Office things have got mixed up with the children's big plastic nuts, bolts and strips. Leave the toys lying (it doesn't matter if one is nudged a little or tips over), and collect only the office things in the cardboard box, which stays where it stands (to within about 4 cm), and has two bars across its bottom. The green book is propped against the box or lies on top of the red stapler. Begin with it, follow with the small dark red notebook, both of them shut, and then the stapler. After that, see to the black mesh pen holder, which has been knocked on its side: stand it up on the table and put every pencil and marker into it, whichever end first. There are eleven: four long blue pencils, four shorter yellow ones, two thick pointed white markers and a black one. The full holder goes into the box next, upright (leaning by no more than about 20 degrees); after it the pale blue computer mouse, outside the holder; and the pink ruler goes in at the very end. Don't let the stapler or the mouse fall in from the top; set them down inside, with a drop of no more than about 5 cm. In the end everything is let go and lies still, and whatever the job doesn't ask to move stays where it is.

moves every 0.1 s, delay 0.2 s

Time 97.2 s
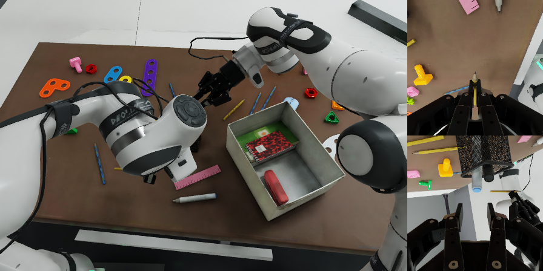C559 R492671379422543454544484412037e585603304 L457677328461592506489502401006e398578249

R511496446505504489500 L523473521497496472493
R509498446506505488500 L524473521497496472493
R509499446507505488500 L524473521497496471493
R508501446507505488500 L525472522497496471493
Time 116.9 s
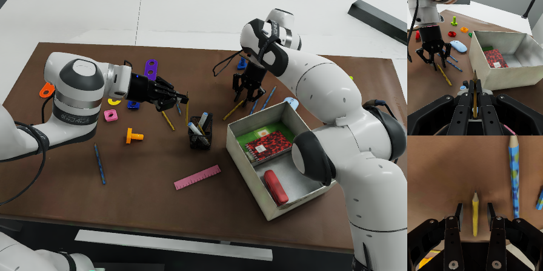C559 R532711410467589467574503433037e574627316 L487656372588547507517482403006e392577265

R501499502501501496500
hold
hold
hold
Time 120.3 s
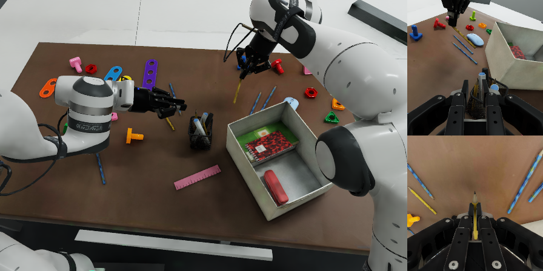C559 R531676414461591490591537481006e578604303 L482671379586547520534476409023e396577273

R483456489517479514494 L477509512479483512500
R478457490517479515494 L478508515479483512500
R473463490516479515494 L479508518480483512500
R470469490516480515494 L479509520480482512500
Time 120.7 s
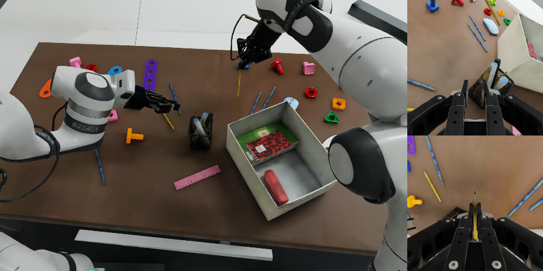C559 R528664414455589496589545507006e580599299 L476675381576561521551462423023e395577271

R466477491516480514494 L479512522480482512500
R464483491516481514494 L480515524480482512500
R463488489515481514494 L481517525480482512514
R463490487515481514494 L483518526480482512514
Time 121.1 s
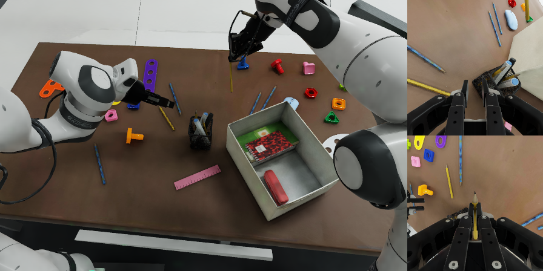C559 R519656413446584500580551533006e580597297 L471677384566573519567455442023e396577272

R465490483516481513494 L484518525479482512514
R467490481516481513494 L484518524479483511500
R470489475516482513494 L483518524478483511500
R472489470516482513494 L482519524478482512500
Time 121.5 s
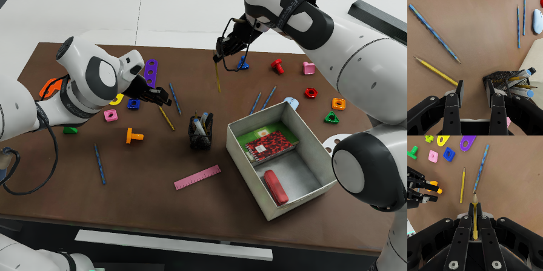C559 R507655412438579500566552555006e579596296 L467681389554583514581453464037e398578278

R477489465516482513494 L482520525479482512500
R481489461516482513494 L482521525479482513500
R485490458515482513494 L482522525479482513500
R488490456516482512494 L482522525479482513500
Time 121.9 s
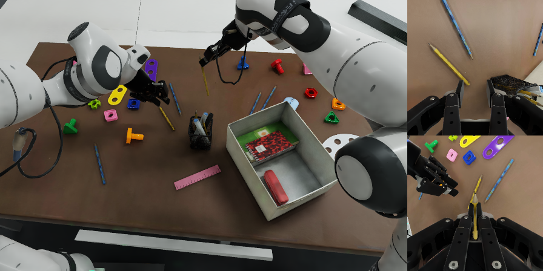C559 R496654406430572499548547574006e579594294 L464686392545589504589456488037e400581286

R491492455516483512494 L482523525479482514500
R491493455516483512494 L483524525479482514500
R492497455516484512494 L483525524479482515500
R493500456516484512494 L484526524479482515500
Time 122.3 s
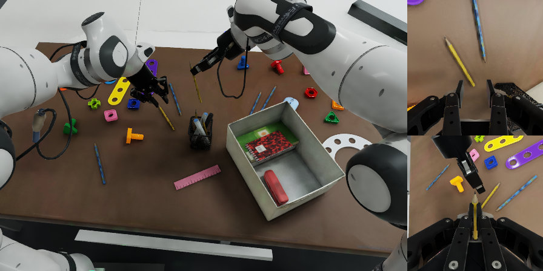C559 R490653396424565495527539588006e580591289 L461691396536593491593465511037e403585296

R496508463516485512494 L484526523479482515500
R499514471515486511494 L484526522480482516500
R503510481511491509494 L485520519486487513500
R505504489507496506494 L486520516487488513500
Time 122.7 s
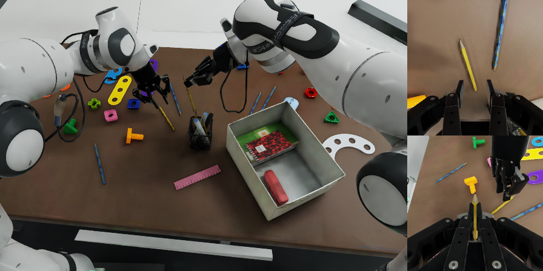C559 R485655386420559489507527596006e580588285 L460697399530592476592479533037e407593308

R505497493504499505494 L486519512486488513500
R504493495503500504494 L486514510489490512500
R503492495502501504494 L486515511494494510500
R504493496502501504494 L486515511497496509500
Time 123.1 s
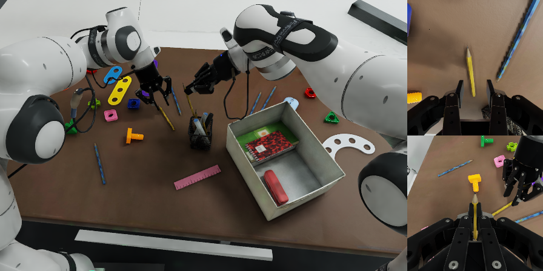C559 R485659383419557487499521598006e581588285 L460702400527590466588491546037e409600316

R505494496501501503494 L485512508499497508500
R505496496 L485511507499498508500
R503497496 L485511507500498507500
R500498497 L485510507500498507500
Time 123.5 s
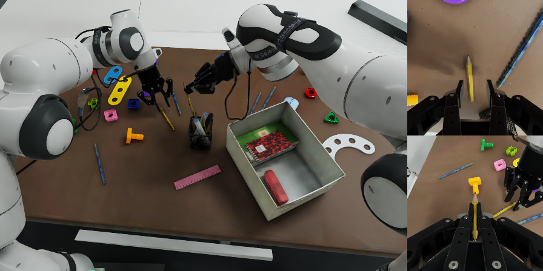C559 R486658383417555488499520598006e581587284 L460706401526589463587494548037e410603319

L485511507500498507500
R498501501 L486511508500498507500
R499502502 L486511508501498507500
R499501503 L486511509501498507500
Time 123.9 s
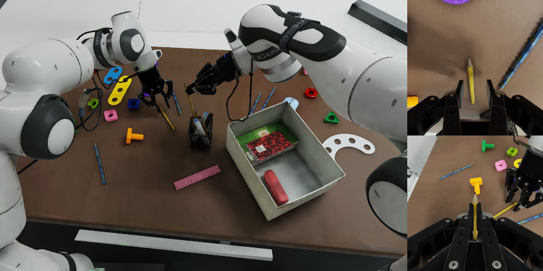C559 R486657381417554488499520598006e582586282 L460707401526589462587495549037e411604320

R499501503 L486510509501498507500
R499501503 L486508508501498507500
R499501503 L486507508501499507500
R499501503 L486506509501499507500
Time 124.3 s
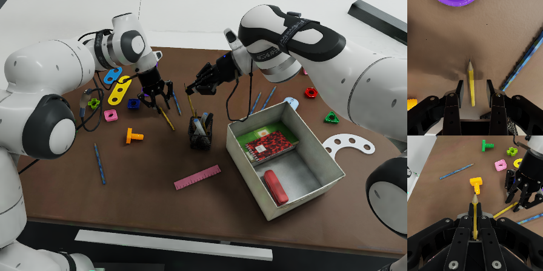C559 R486657381417554488499520598006e582586282 L460709401526589462587495549037e411605320

R499501502 L486506509501499507500
R499501502 L486506509501499507500
R499501502 L489505508501498505500
R499501502 L493503506501499504500
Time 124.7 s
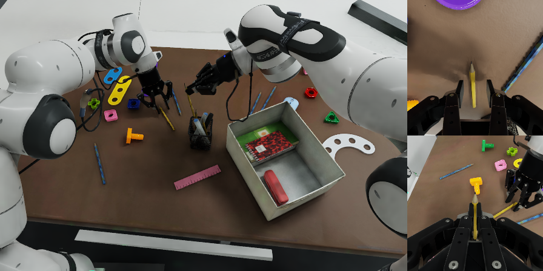C559 R486657381417554488499520598006e582586282 L459709401524589462587497549037e411605320

R499501502 L497502503
R499500502
R499500502
R499499502
